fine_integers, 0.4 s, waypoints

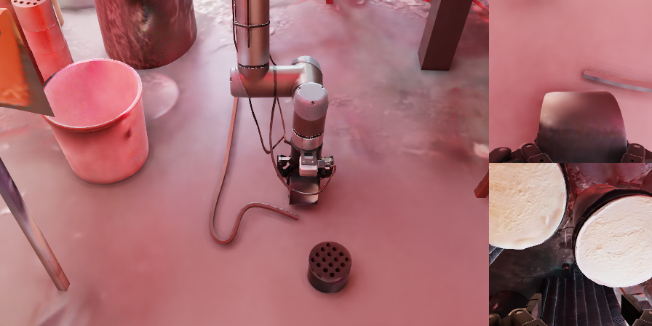R 373 -379 1159, 46 -1 -89, 3 100 0, 88. L -590 121 59, 1 0 -100, -4 100 0, 74. Camera -1491 173 1205, 64 7 -76, 9 -100 -2
37298,-37910,115937,342,26658,-64,8753,-59042,12058,5950,-622,31342,54,7358

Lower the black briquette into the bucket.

37298,-37910,115938,342,26657,-64,8760,-59307,12079,7318,-762,31396,17,3294
